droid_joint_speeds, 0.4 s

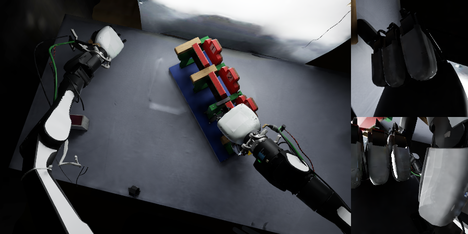R joints -14 -49 38 -53 -10 -20, 362 -70 157, -30 34 -89, -73 -69 -1, 20, tips 44 97 70, 47 50 75, 26 78 11, 41 75 -2, 54 74 -18. L joints 57 -80 123 -164 32 -123, 590 429 11, 4 6 -100, 90 -43 1, 20, tips 40 -94 74, 40 -47 77, 23 -72 15, 36 -75 1, 52 -72 -12. Camera 174 47 985, 24 6 -97, 25 -97 0

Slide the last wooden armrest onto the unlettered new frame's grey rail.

[0.01, 0.00, 0.01, 0.11, -0.01, -0.10, 1.00, 0.000, 0.000, 0.000, 0.000, 0.000, 0.000, 0.000, 0.000, 0.000, 0.000, 0.000, 0.000, 0.000, 0.000, 0.000, 0.00, 0.00, 0.00, 0.00, 0.00, 0.00, 1.00, 0.000, 0.000, 0.000, 0.000, 0.000, 0.000, 0.000, 0.000, 0.000, 0.000, 0.000, 0.000, 0.000, 0.000, 0.000]
